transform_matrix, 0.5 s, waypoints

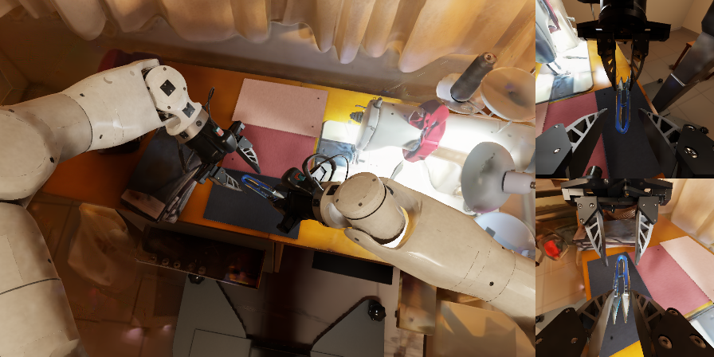R 390 51 76, 31 63 -71, 90 -44 0, 26. L 419 112 87, -30 -64 -71, -90 43 -1, 48. Camera 117 32 800, 39 5 -92, 11 -99 -1
right matrix: 0.311 0.898 0.309 0.390 0.638 -0.439 0.633 0.051 0.705 0.000 -0.710 0.076; gripper: 0.026
left matrix: -0.309 -0.902 -0.302 0.419 -0.637 0.432 -0.638 0.112 0.706 -0.005 -0.708 0.087; gripper: 0.048

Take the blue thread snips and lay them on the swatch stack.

right matrix: 0.311 0.898 0.310 0.391 0.637 -0.440 0.633 0.050 0.705 0.001 -0.709 0.076; gripper: 0.000
left matrix: -0.310 -0.901 -0.303 0.414 -0.637 0.433 -0.637 0.101 0.705 -0.005 -0.709 0.075
